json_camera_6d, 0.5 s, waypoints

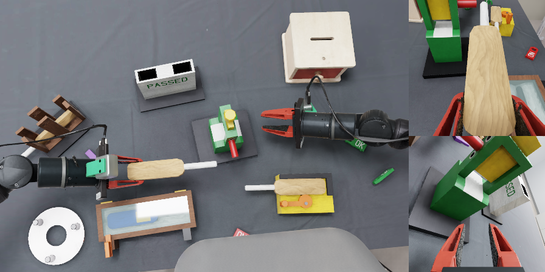R 150 -33 842, -91 -8 40, -15 -84 -52, 32. L -147 77 772, 89 4 45, 8 97 -24, 38. Camera 921, 0 -22 -98
{"right": {"position": [0.150, -0.033, 0.842], "rotation": [-0.378, 0.534, -0.756, -0.153, -0.842, -0.518], "gripper": 0.032}, "left": {"position": [-0.147, 0.077, 0.772], "rotation": [0.448, -0.250, -0.858, 0.080, 0.967, -0.240], "gripper": 0.038}}

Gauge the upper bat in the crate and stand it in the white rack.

{"right": {"position": [0.152, -0.035, 0.841], "rotation": [-0.383, 0.535, -0.753, -0.152, -0.841, -0.520], "gripper": 0.032}, "left": {"position": [-0.126, 0.124, 0.684], "rotation": [0.302, -0.173, -0.937, -0.182, 0.955, -0.235], "gripper": 0.000}}
